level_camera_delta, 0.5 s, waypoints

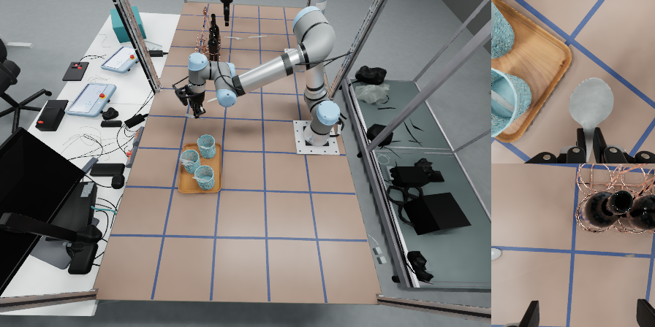R -88 701 1383, -3 100 4, -5 -4 100, 88. L -224 845 754, -17 98 -6, -60 -5 80, 12. Camera 1026, 4 87 49, 100 -4 0

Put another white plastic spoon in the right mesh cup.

L536430364474485520488
